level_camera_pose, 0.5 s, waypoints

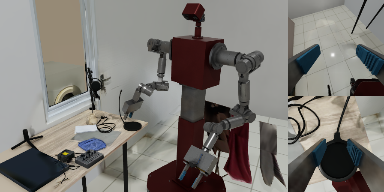R -119 785 1700, -32 89 32, 71 0 71, 44. L 210 804 1003, -54 70 -47, -62 4 78, 74. Base. Camera 855, 0 34 94, 100 0 0
R470696675468589532571500571044 L553701501446570453438504578074 B500500500

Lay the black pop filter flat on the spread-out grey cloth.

R464705680467589531569500572041
